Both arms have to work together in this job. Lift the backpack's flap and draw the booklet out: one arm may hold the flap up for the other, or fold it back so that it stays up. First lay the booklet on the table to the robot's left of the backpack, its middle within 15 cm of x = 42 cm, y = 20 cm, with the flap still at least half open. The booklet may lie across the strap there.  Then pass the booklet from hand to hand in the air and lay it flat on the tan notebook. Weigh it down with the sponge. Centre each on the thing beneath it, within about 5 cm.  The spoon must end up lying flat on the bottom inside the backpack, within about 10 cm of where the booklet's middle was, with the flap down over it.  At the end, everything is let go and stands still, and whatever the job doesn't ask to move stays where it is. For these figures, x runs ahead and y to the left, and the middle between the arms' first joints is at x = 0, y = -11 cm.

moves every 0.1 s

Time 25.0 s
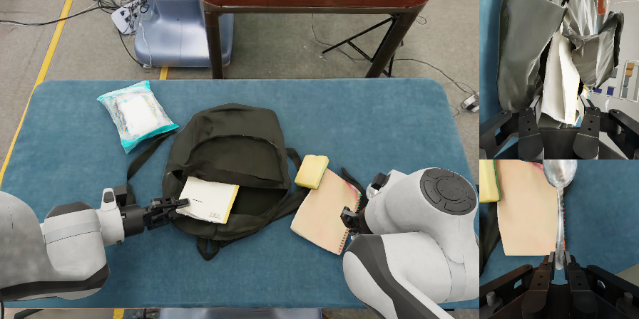C567 R564680277500600500586500449012e567549182 L458698298585541534534409525048e421561237

L494503498500500500476
L494503498500500500478
L498501499500501499463
L500500499500501499472
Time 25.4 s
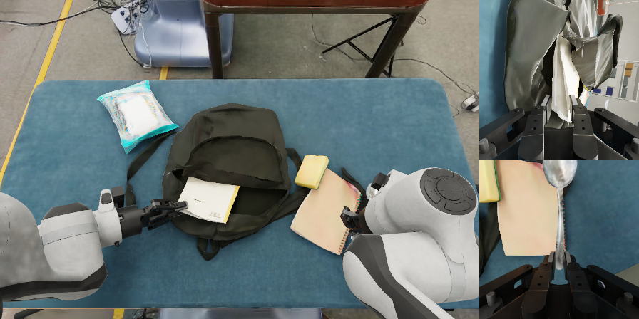C567 R564680277500600500586500449012e567549182 L456699297585540534533409524024e421562238

L500502498500500500476
L500502498500500501476
L500502498500500501476
L500502498
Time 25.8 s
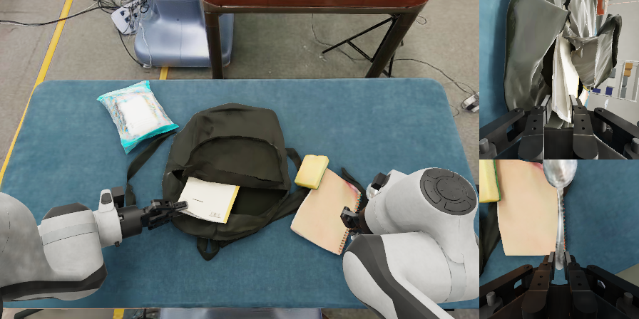C567 R564680277500600500586500449012e567549182 L456699297585540534533409524024e420562238

L500502498
L500502498
L500502498
L499499498499501497490
L498496497498501493490
L498496498498501493490
L498498500
